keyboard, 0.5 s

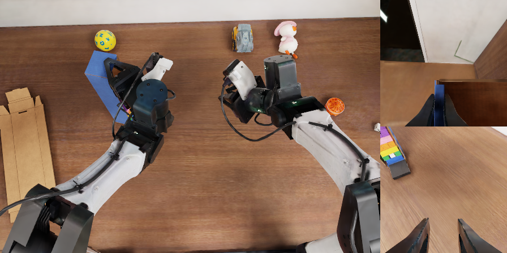R 93 743 377, -62 64 45, 62 5 79, 29. L -176 621 392, -64 4 77, 5 100 -1, 8. Camera 896, 0 93 37, 100 0 0

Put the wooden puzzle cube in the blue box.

R> d111 r25 s46 k4 e23 l3 L> a58 r7 w14 k4 e1 l12 x8
